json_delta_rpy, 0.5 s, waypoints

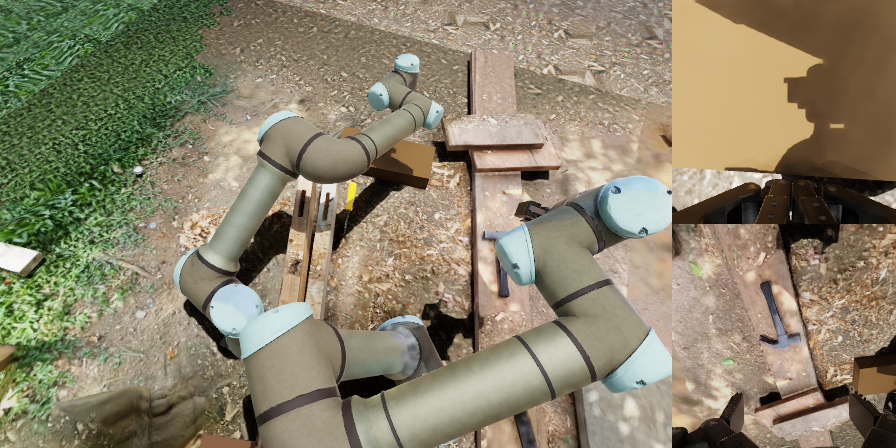R 376 -303 431, 49 1 -87, -2 100 0, 87. L 836 129 45, -3 -7 -100, -14 99 -7, 0. Camera -155 -88 1074, 47 23 -85, 43 -90 0

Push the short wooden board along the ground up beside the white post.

{"left": {"position": {"x": -25.4, "y": -15.2, "z": 12.0}, "rotation": {"roll": -0.1, "pitch": -0.1, "yaw": -4.9}}}
